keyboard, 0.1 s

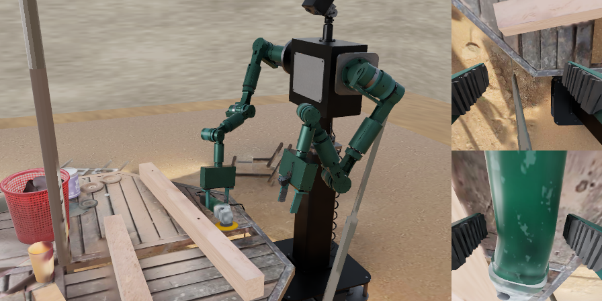R -38 876 1724, -4 98 -21, 87 14 47, 80. L 204 658 1299, -22 97 -9, -32 2 95, 80. Camera 929, 0 34 94, 100 0 0

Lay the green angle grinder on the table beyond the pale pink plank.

R> s1
